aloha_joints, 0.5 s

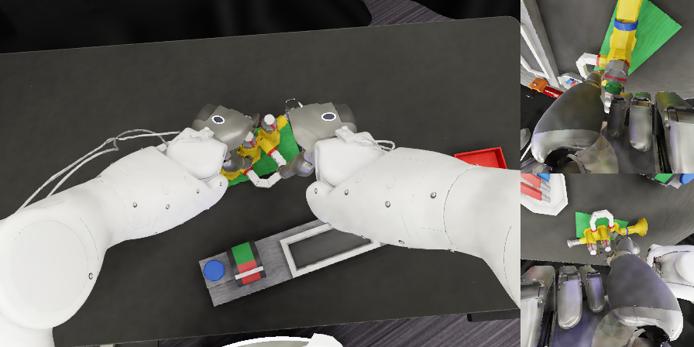R joints 133 -5 -69 106 -20 -31 -24, 480 -71 179, 5 17 -98, -96 29 0, 82, tips -60 -51 202, -59 -146 199, -28 -76 99, -8 -78 92, 10 -84 81. L joints 100 -5 -57 73 -49 -19 -15, 524 4 66, 1 -17 -99, 99 -16 4, 41, tips -47 74 201, -44 124 201, -19 77 101, 2 79 94, 19 86 84. Camera 241 7 956, 25 -2 -97, -10 -100 0
[1.753, -0.085, -0.999, 1.273, -0.853, -0.324, -0.263, 0.43, -0.047, 0.074, 0.201, -0.044, 0.124, 0.201, -0.019, 0.077, 0.101, 0.002, 0.079, 0.094, 0.019, 0.086, 0.084, 2.324, -0.088, -1.209, 1.845, -0.341, -0.534, -0.426, 0.86, -0.060, -0.051, 0.202, -0.059, -0.146, 0.199, -0.028, -0.076, 0.099, -0.008, -0.078, 0.092, 0.010, -0.084, 0.081]

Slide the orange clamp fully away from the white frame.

[1.881, -0.128, -0.978, 1.388, -0.834, -0.283, -0.280, 0.47, -0.047, 0.074, 0.201, -0.045, 0.125, 0.201, -0.019, 0.077, 0.101, 0.002, 0.079, 0.094, 0.019, 0.086, 0.084, 2.324, -0.088, -1.209, 1.845, -0.341, -0.534, -0.426, 0.88, -0.060, -0.051, 0.202, -0.059, -0.146, 0.199, -0.028, -0.076, 0.099, -0.008, -0.078, 0.092, 0.010, -0.084, 0.081]
